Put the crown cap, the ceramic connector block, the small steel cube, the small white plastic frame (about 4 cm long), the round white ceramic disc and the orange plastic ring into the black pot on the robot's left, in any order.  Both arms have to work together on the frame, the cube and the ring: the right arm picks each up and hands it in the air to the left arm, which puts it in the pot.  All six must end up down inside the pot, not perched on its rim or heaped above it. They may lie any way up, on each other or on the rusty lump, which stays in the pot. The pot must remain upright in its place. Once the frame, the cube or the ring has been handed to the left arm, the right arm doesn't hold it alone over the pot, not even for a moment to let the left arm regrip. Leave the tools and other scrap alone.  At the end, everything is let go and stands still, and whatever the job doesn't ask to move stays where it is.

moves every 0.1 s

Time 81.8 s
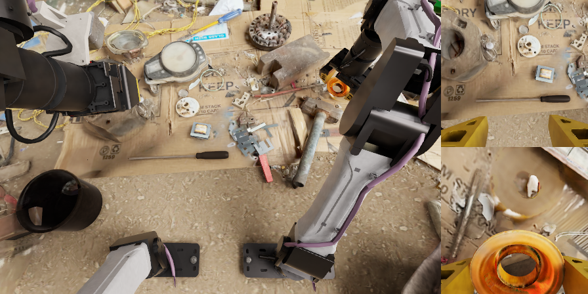C567 R576625353502600507567504426064 L454573311510585551599486504046

R462476491502498506500 L512498506509497489500
R463481492502498507500 L512499505509497489500
R461483492502498508500 L512499505509497488500
R454482489502497509500 L513501504510496486500
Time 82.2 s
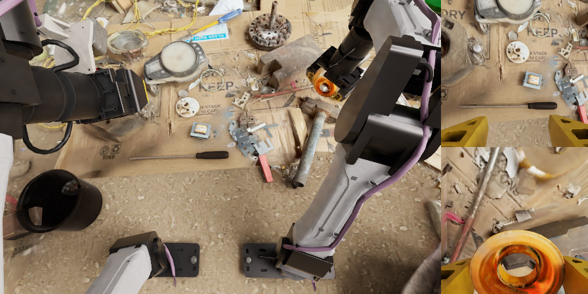C567 R565622350496600507570508429064 L458576311517581556597476506046

R464481493503498507500 L510498504508497489500
R461479494504498507500 L510498505509497489500
R460480493504498508500 L511498506509497488500
R454481491503497509500 L513501504509497487500
